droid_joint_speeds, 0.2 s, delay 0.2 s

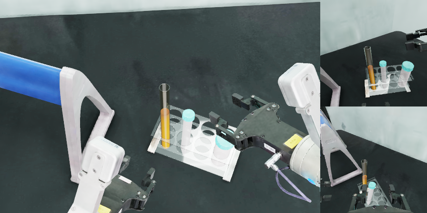R joints 8 51 -27 -121 51 28 -1, 450 -89 212, 69 63 -36, 66 -75 -5, 44. L joints 8 35 32 -128 -33 37 20, 384 61 134, 76 -42 -49, -48 -88 0, 39. Camera 104 26 849, 49 -1 -87, -2 -100 0

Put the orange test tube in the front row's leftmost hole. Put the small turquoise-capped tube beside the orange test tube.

done
